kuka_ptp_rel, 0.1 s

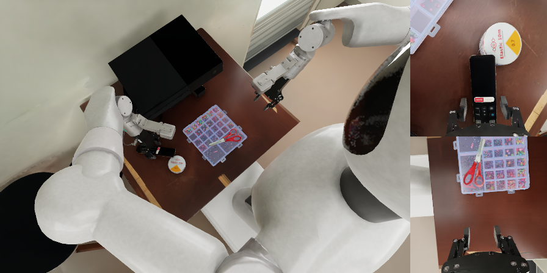R joints 112 83 -125 -130 35 36 53, 270 -184 163, 0 39 -92, 100 -1 0, 41. L joints -87 20 131 -51 -31 -30 -75, 414 218 31, -39 -4 -92, -62 75 23, 56. Camera 142 185 800, 23 -19 -95, -63 -78 0

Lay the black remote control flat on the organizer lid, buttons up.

R: GRIP(42.2)
L: PTP_REL {A1 0.01, A2 -0.09, A3 -0.02, A4 0.15, A5 -0.08, A6 0.00, A7 -0.17}
L: GRIP(26.2)
